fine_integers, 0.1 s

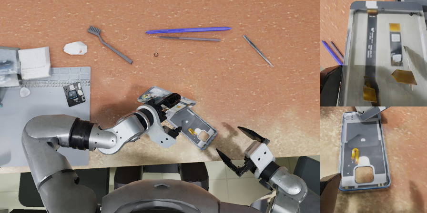R 142 -189 90, 59 61 -53, 71 -70 -1, 81. L 239 -19 91, 45 -51 -74, -37 64 -67, 74. Camera 139 -4 703, 15 1 -99, 2 -100 -1
14168,-18900,9015,-22711,-9410,-12479,8140,23916,-1939,9104,-7627,25620,-9445,7363

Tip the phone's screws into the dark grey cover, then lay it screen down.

14175,-18879,9010,-22724,-9404,-12467,8140,22895,-2736,9502,-4781,25094,-10259,5976
